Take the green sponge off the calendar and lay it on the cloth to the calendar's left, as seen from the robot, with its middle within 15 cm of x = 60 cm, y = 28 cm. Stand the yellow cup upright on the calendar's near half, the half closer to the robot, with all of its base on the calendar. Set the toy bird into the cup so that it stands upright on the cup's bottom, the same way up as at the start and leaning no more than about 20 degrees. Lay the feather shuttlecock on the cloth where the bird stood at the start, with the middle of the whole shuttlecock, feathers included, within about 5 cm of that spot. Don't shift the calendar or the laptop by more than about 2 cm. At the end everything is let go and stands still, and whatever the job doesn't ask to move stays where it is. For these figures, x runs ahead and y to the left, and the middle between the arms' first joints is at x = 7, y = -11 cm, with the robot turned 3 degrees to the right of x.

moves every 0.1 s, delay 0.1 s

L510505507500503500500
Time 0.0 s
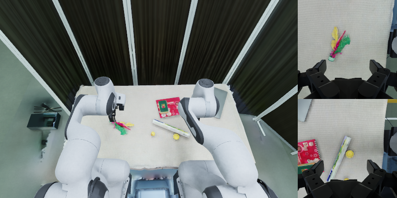C557 R568734368502600497500497400085e568646252 L446732371500600499499499400085e442646255

L521509514500506500500
L537516525500511500500
L543519530500514500500
L549521534500519500500
L550522535500522500500
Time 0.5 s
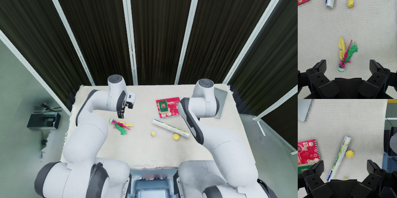C557 R568734368502600497500497400085e568646252 L461739382500600500479500402085e442642269

L551521536500524499500
L550521535499526500500
L549521535499527500500
L550521536500527500500
L550522536500527500500
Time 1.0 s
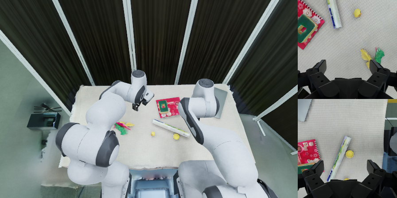C557 R568734368502600497500497400085e568646252 L488751400500600499435500424085e448640298

L549522535500527500500
L550521536500526500500
L550521536500524500500
L549523535500521500500
L548525534500520500500
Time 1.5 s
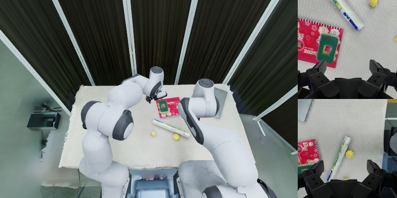C557 R568734368502600497500497400085e568646252 L514763419500600500407500463085e459649324

L537528527500515501500
L527529521499510501500
L512526510499504500500
L504522505
L499511501
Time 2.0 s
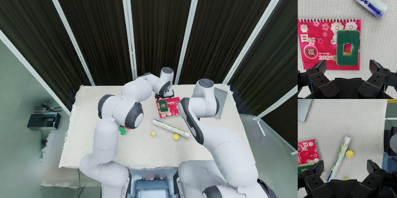C557 R568734368502600497500497400085e568646252 L528777429500600499402500482085e467662341

L500503500
hold
hold
hold
hold
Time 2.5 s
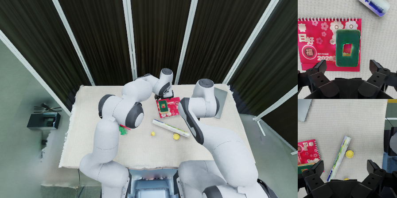C557 R568734368502600497500497400085e568646252 L528779429500600499402500482085e468664342

L501514498500502501500
L502527495
L503541494501503500500
L502543496501503499500
L501533498
L501525501
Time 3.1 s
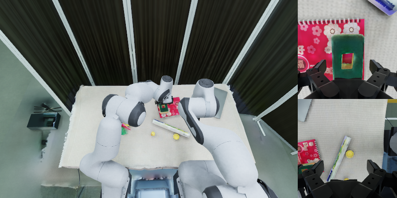C557 R568734368502600497500497400085e568646252 L529795426500600499401500486085e470669346

L500515502
L500512502
L500506502
L501502502
hold
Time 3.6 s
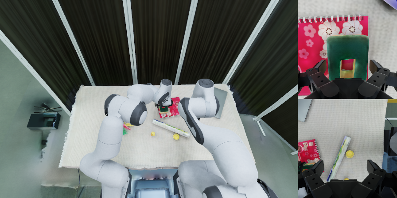C557 R568734368502600497500497400085e568646252 L529802426500600499401500486085e471672348

hold
hold
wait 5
L500500500500500500460
L500500500500500500460
L500500500500500500460
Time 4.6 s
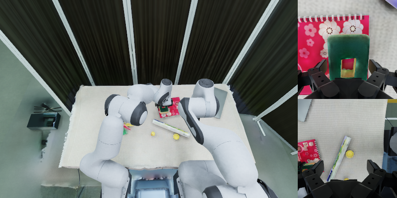C557 R568734368502600497500497400085e568646252 L529802427500600500401500486077e471673348

L500500500500500500460
L500500500500500500460
L500500499500500500460
L499500500500500500460
L499489500500500500460
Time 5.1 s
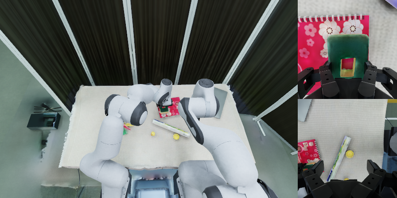C557 R568734368502600497500497400085e568646252 L529802427500600500401500486054e471672348

L500478500
L492462499
L484456499
L460466501
L444478503
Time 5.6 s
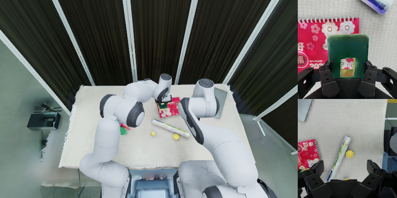C557 R568734368502600497500497400085e568646252 L524787427499600500401499486054e467665343

L434493502
L437498503
L439500502
L438500504
L436498504
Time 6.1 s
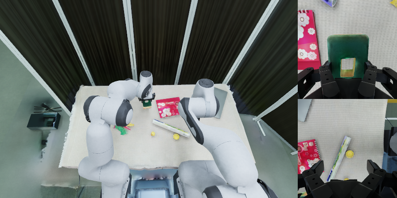C557 R568734368502600497500497400085e568646252 L491783429499600500401499486054e454656338

L437499504
L438499503
L438500504
L437499504
L438499504
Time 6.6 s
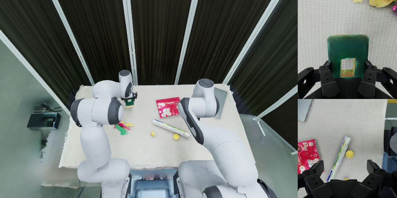C557 R568734368502600497500497400085e568646252 L452783431500600499401499486054e443653335

L438499504
L438500505
L441511506
L445522506
L466534504
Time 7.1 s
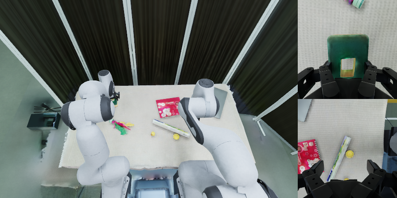C557 R568734368502600497500497400085e568646252 L423786432500600499401499486054e435655337

L482537503
L498531502
L500523503
L499514502
L500511501
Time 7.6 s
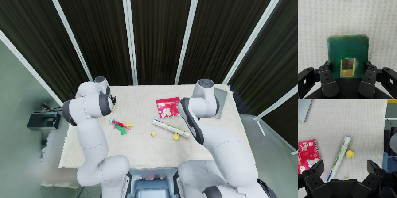C557 R568734368502600497500497400085e568646252 L415802433500600499401500486054e430663345

L500506500
hold
L499498501
hold
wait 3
R496512498500494500482 L500500500500500500531
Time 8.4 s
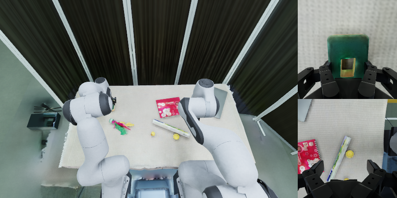C557 R568734368502600497500497400085e568646252 L415804433500600500401500486054e429664346

R491524496500489500482 L500500500500500500531
R486539494501480500485 L500500500500500500531
R485544495501473501494 L500500500500500500524
R485543495501470501500 L500489500500500500515
R486540496501469501500 L500479500500500500506
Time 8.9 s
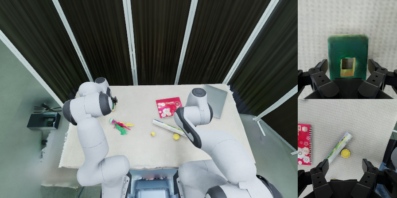C557 R561752364502600499540498408067e572645255 L415803433500600500401500486085e430662344

R486538496501469501500 L501463497500498500500
R487539495500469502500 L502456494500496500500
R487542495500469501500 L504457480500484499500
R486544496500470501500 L506461469500472499500
R488544497500476501500 L508477459500469500500
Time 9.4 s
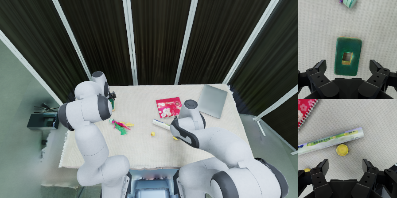C557 R555770361501600500581499441067e575642266 L416784428500600500405500469085e433654334

R492542498500482501500 L509488459500469500500
R497532500500491501500 L508499459500469500500
R499525501 L506501459501469500500
R500511502 L507501459501473500500
R499503501 L508502460501477500500
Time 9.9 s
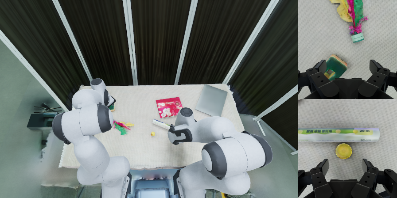C557 R552788360500600499592500460067e571639287 L420779407500600499438500421085e437644317

R499498500 L506506472500486500500
L504509482500493500500
L501507495
L500503499
hold
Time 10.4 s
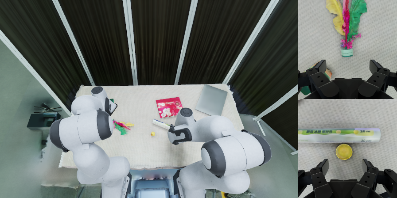C557 R552788361500600500592500460067e570639289 L422782395500600499455500411085e439642310

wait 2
R500511502
R500522504
R500531506
R500530507
R500522505
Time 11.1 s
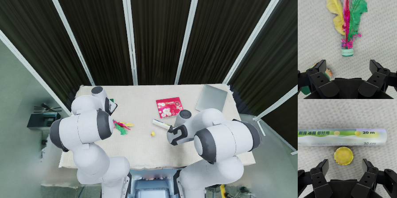C557 R552798362500600499592500460067e566640302 L422782396500600500455500411085e439642310

R500518503
R499513501
R499511501
R500506501
R501503502
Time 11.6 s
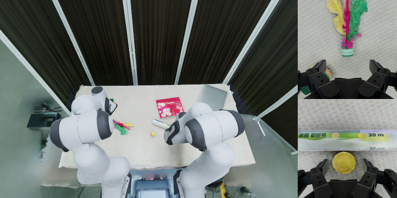C557 R552804362500600499592500460067e560643312 L422782396500600500455500411085e439642310

hold
hold
hold
hold
R500501501501500500460
R500502501501500500460
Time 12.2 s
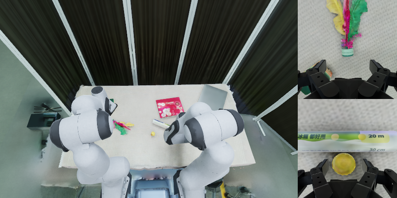C557 R552804362500600500592500460066e560644313 L422782396500600500455500411085e439642310

R500501500500500500460
R500501499500500500460
R500500500500500500460
R500500500500500500460
R500500500500500500460
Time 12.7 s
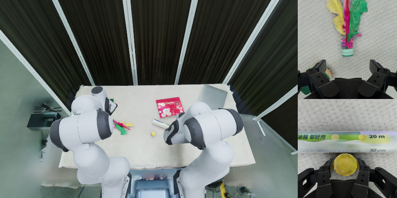C557 R552805362500600500592500460045e561643312 L422782396500600500455500411085e439642310

R500489500500500500460
R500479500
R499462503
R499455506
R499458528
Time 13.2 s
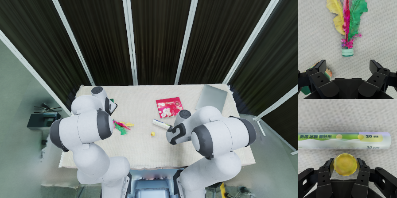C557 R552794364499600500592501460045e565641303 L422782396500600500455500411085e439642310

R497467547
R495486563
R494498564
R494503564
R495501564
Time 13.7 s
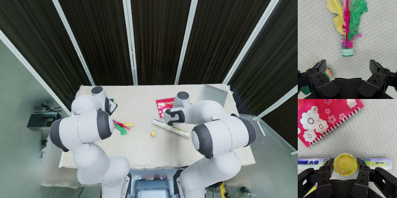C557 R549783390500600501592500460045e564642306 L422782396500600500455500411085e439642310

R494508562
R495518559
R496531540
R497535524
R499529507
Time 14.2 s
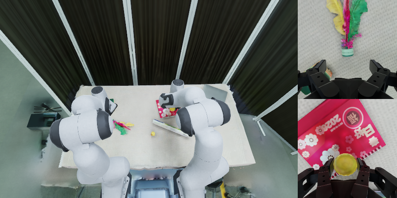C557 R546794417500600499592499460045e555653330 L422782396500600500455500411085e439642310

R499523504
R499514501
R499511501
R499506501
R499502502
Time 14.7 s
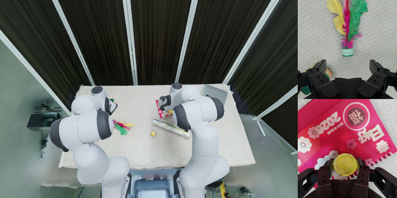C557 R547802418500600500592500460045e553658336 L422782396500600500455500411085e439642310

hold
hold
hold
hold
R500500500500500500522
R500500500500500500522
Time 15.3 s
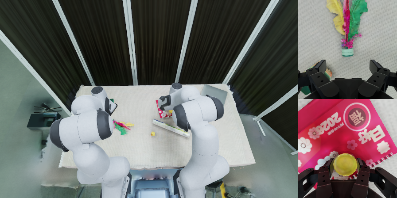C557 R546802418500600500592500460045e553658336 L422782396500600500455500411085e439642310

R500500500500500500522
R500500500500500500516
R500490500500500500508
R500480500
R497464495
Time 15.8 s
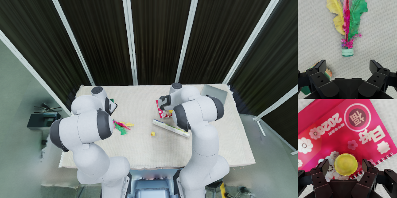C557 R546800419500600500592500460067e553657335 L422782396500600500455500411085e439642310

R495457489
R480463472
R469473459
R461488449
R462495450
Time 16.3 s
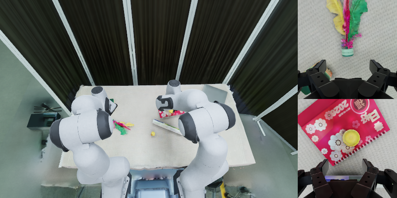C557 R536783407499600499592500460067e556647319 L422782396500600500455500411085e439642310

R464500452
R463501452
R461499452
R462499452
R469501460
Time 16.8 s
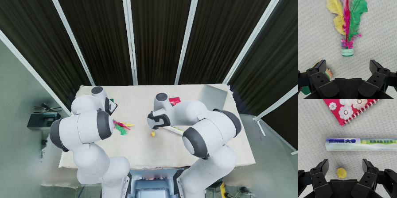C557 R516783381500600499592500460067e557642306 L422782396500600500455500411085e439642310

R475502466
R485506479
R490509486
R497507494
R500503498
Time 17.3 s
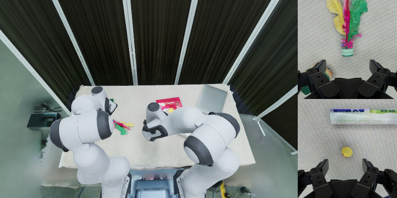C557 R506786367500600500592500460067e556641302 L422782396500600500455500411085e439642310

hold
hold
hold
hold
R504514501500500499493
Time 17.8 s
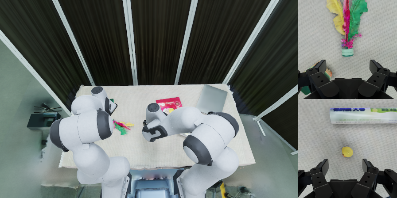C557 R506786368500600500592500460067e554642305 L422782396500600500455500411085e439642310

R507528503500500500493
R505536504500500500495
R502531503
R498518502
R498513501
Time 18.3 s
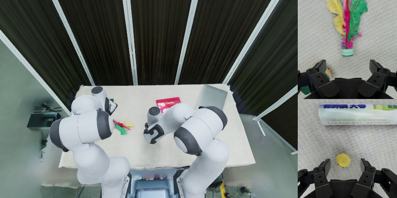C557 R508798368501600499592499460060e548645312 L422782396500600500455500411085e439642310

R499508501
R499503501
hold
hold
hold
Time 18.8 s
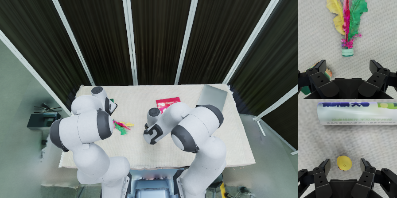C557 R508801368501600500592499460060e547647315 L422782396500600500455500411085e439642310

hold
R500500500500500500460
R500500500500500500460
R500500500500500500460
R500500500500500500460
R500500500500500500461
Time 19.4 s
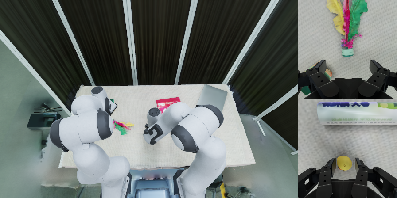C557 R508801368500600500592499460035e547647315 L422782396500600500455500411085e439642310

R500500500500500500470
R500500500500500500471
R500500500500500500471
R500489500500500500471
R500479500
R505463505
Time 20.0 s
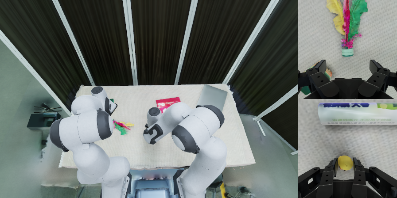C557 R508799369500600500592500460029e548646313 L422782396500600500455500411085e439642310

R510457510
R525465528
R535477542
R543494551
R540500551
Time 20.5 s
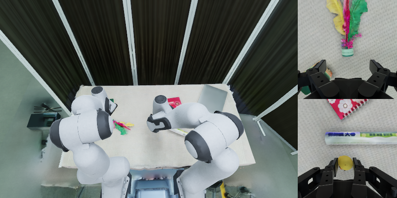C557 R519782382500600500591500460029e558642305 L422782396500600500455500411085e439642310

R537502550
R538501551
R539502550
R537504548
R528511538
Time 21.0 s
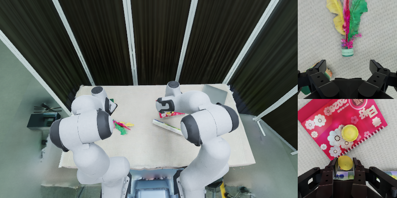C557 R541783411500600500592500460029e557647320 L422782396500600500455500411085e439642310

R521516530
R509519514
R502519507
R498511501
R499504501
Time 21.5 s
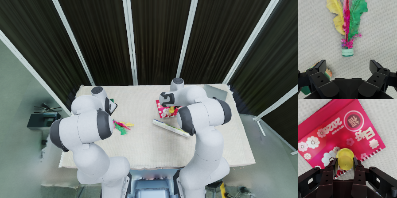C557 R547790418500600499592499460029e556652330 L422782396500600500455500411085e439642310

hold
hold
hold
hold
R500509500
R501519499
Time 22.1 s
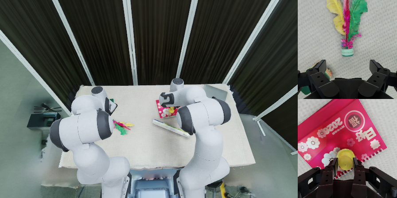C557 R547791419500600499592499460029e556653331 L422782396500600500455500411085e439642310

R501521500
R501515502
R499504502
R499500502
hold
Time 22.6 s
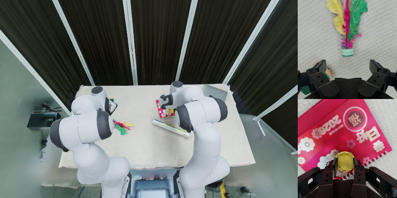C557 R547797418500600499592499460029e555656334 L422782396500600500455500411085e439642311

hold
hold
R500500501500500500540 L500513500500499500481
R500500501500500500540 L501525500500498500481
R500500500500500500540 L502537500500498501484
R500500500500500500540 L502538501501499501494
